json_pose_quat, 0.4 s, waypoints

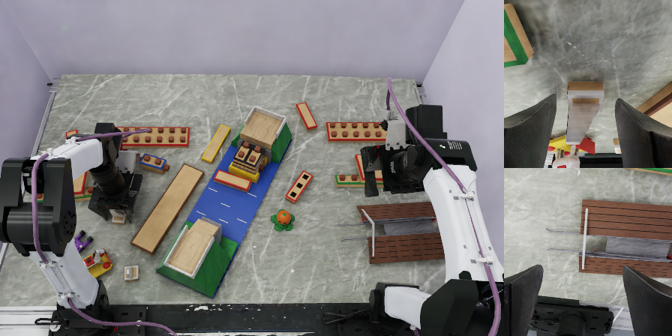R 243 -312 185, 42 6 -91, 11 -99 -1, 78. L 264 303 16, 0 -2 -100, -10 -99 2, 57. Camera -189 9 974, 52 -4 -85, -2 -100 3
{"right": {"position": [0.243, -0.312, 0.185], "rotation": [0.016, -0.975, -0.055, -0.217], "gripper": 0.078}, "left": {"position": [0.264, 0.303, 0.016], "rotation": [0.010, 0.999, -0.051, 0.002], "gripper": 0.057}}

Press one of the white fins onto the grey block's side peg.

{"right": {"position": [0.243, -0.313, 0.185], "rotation": [0.015, -0.974, -0.059, -0.217], "gripper": 0.079}, "left": {"position": [0.265, 0.303, 0.017], "rotation": [0.010, 0.999, -0.054, 0.005], "gripper": 0.054}}
